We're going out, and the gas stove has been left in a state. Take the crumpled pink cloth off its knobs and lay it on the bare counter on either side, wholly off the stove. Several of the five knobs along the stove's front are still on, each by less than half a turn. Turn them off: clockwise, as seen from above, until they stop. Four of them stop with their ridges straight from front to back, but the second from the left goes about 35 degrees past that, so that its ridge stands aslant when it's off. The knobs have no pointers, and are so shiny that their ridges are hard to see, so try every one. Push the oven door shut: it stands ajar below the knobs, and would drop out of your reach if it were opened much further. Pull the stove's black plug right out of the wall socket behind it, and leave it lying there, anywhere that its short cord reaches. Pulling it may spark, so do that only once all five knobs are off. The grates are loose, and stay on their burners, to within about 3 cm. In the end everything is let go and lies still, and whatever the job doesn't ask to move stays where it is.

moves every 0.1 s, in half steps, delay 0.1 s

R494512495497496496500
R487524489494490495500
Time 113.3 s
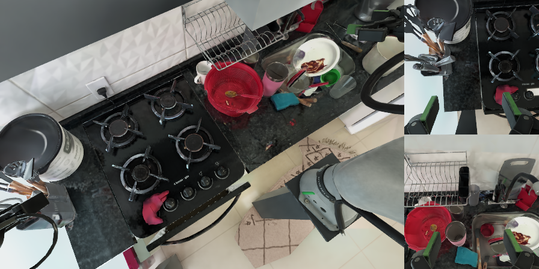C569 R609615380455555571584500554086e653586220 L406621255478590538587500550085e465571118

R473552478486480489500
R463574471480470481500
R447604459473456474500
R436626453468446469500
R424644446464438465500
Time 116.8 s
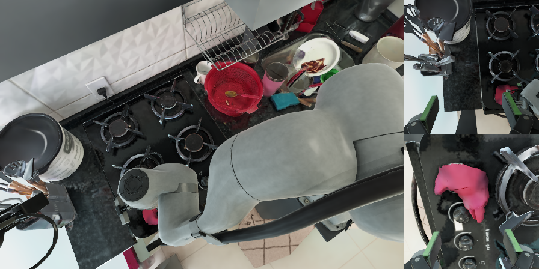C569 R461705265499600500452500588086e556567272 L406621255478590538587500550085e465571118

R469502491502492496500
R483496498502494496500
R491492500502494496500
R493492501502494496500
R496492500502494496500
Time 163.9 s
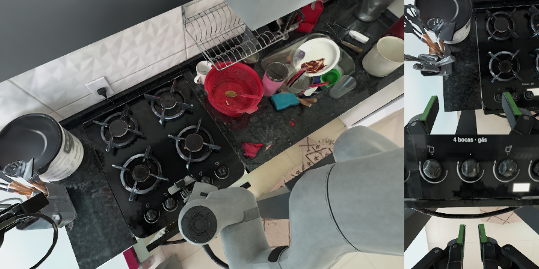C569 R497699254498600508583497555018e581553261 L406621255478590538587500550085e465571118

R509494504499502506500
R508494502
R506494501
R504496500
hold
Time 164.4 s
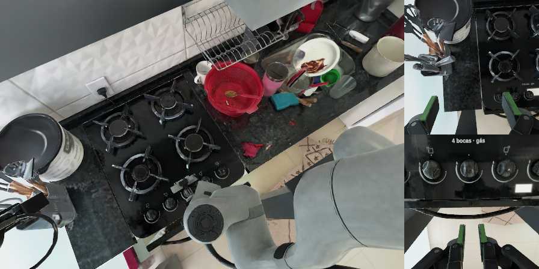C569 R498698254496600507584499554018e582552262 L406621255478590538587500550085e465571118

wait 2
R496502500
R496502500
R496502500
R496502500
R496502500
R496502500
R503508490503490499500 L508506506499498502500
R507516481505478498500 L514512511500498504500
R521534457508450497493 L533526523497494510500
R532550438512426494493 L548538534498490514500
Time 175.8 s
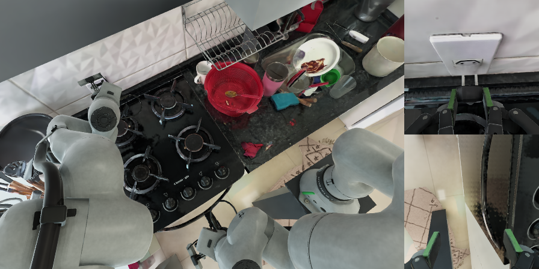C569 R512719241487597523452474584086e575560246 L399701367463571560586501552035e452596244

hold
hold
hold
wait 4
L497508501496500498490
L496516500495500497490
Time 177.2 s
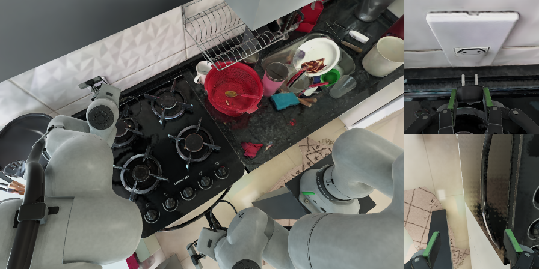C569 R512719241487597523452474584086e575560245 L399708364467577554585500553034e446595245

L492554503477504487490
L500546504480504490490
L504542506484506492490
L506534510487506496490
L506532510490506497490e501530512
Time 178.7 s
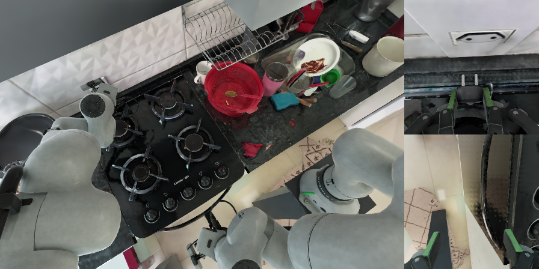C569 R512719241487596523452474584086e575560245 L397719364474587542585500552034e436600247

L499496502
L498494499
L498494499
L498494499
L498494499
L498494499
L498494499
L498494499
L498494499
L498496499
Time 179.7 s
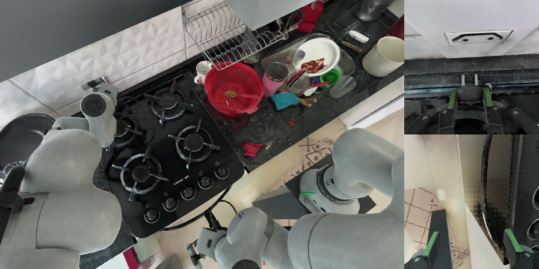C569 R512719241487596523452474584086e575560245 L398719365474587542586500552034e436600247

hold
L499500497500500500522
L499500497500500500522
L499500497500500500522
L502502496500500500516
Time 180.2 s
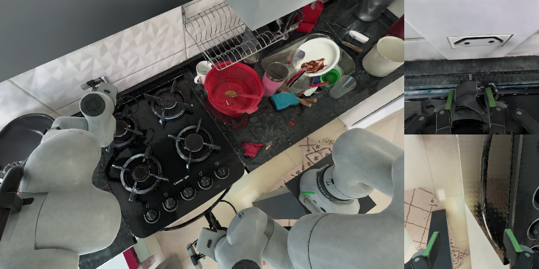C569 R512719241487596523452474584086e575560245 L397719365474587542585500552045e436600247

L504502497500500500507e520504501
L506504496e521504501
L507496495
L506488492
L505468485
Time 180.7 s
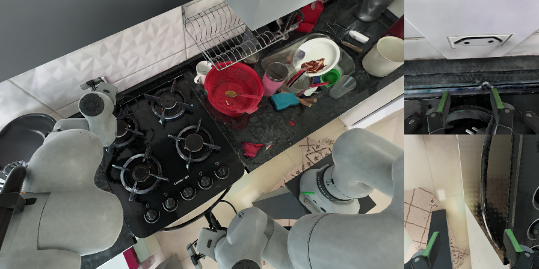C569 R512719241487596523452474584086e575560245 L398718365475587542585499552057e437599247

L507450477
L516428463503500504504e544432468
L522412451e554418457
L531400431508500506514
L540394417512498508510
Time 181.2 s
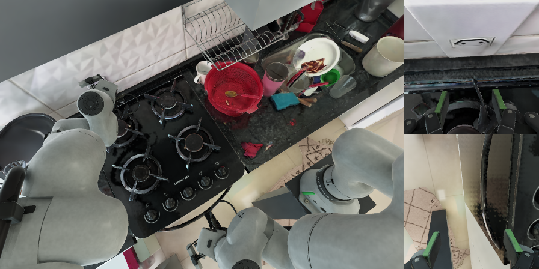C569 R512719241487596523452474584086e575560245 L400709362474586544586500551062e442593244

L541396406514498509518
L540398399514496509510
L532418411513496506513
L523436425510494503500
L510462447507494499500
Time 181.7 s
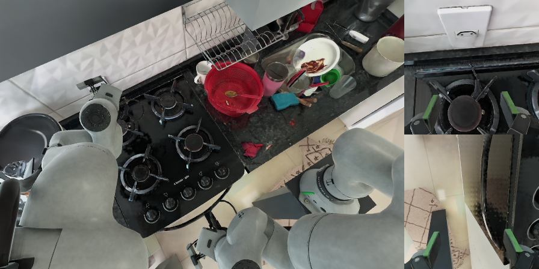C569 R512719241487596523452474584086e575560245 L408692351469580551587502549083e455579233

L499480466505494498500
L492490480505494498500
L490494489505494498500
L493494492503494499500
L495492496504494497500
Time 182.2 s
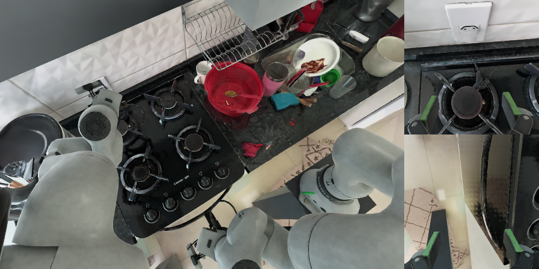C569 R512719241487596523452474584086e575560245 L409689346469580552587502550085e457574229

L497492496503494499500
L499494497
hold
hold
hold
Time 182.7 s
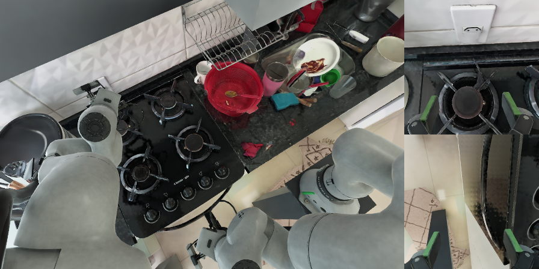C569 R512719241487596523452474584086e575560245 L409688345468579552585500552085e458574228

hold
hold
hold
hold
hold
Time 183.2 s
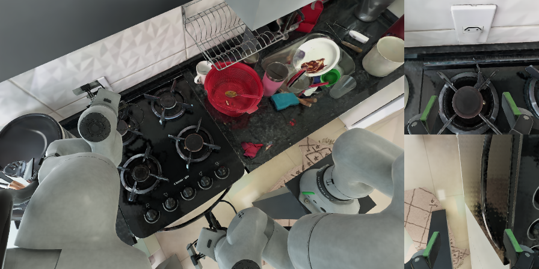C569 R512719241487596523452474584086e575560245 L409688345468579552585500552085e458574228

hold
hold
hold
hold
hold
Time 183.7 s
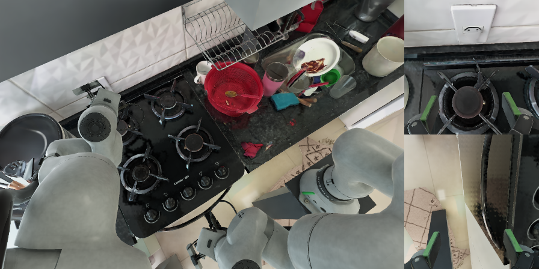C569 R512719241487596523452474584086e575560245 L409688345468579552585500552085e458574228

hold
hold
hold
hold
hold
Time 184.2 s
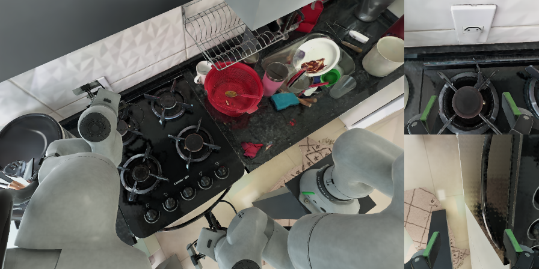C569 R512719241487596523452474584086e575560245 L409688345468579552585500552085e458574228

done
